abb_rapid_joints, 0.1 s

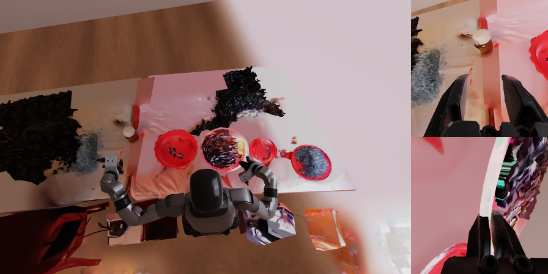R joints 7 -38 -27 -12 -29 -52 57, 229 -192 109, 59 52 -61, 47 40 79, 3. L joints 18 75 66 4 -32 50 -53, 237 429 253, 86 5 -51, -7 -97 -21, 36. Camera -194 7 1223, 47 -2 -88, -7 -100 -2
T_ROB_R: MoveAbsJ [6.9,-38.2,-27.0,-12.4,-28.5,-52.1,57.0], vmax, fine, tool0;
T_ROB_R: g_MoveTo 2.6;
T_ROB_L: MoveAbsJ [18.4,75.0,65.7,3.9,-32.2,49.7,-52.9], vmax, fine, tool0;
T_ROB_L: g_MoveTo 36.1;

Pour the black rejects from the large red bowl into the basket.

T_ROB_R: MoveAbsJ [6.0,-38.3,-26.1,-12.0,-28.1,-51.7,57.3], vmax, fine, tool0;
T_ROB_R: g_MoveTo 0.0;
T_ROB_L: g_MoveTo 36.2;
